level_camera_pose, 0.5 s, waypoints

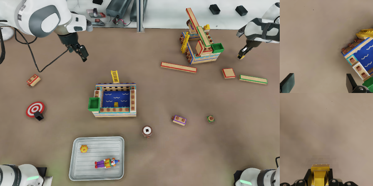R 650 860 709, 0 100 1, 79 -1 61, 31. L -293 661 536, 1 100 -1, 80 -1 -60, 88. Camera 904, 0 89 45, 100 -1 0
R663715427500600501579499561031 L427665384501600499580499440088

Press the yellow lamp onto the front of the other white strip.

R641686413500600499585501553000
